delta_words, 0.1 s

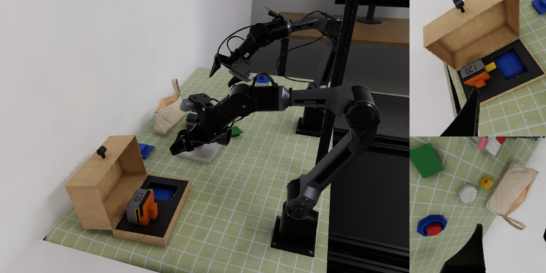R 60 517 1268, -54 81 23, -84 -52 -14, 76. L -52 512 801, -68 69 26, 56 26 79, 80. Camera 745, 0 52 86, 100 0 0

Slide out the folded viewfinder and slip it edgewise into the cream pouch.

R left 14 down 9 near 27 tipaway 9 ccw 10 tipright 3 open 4 L right 20 up 5 near 2 tipnear 3 cw 2 open 1
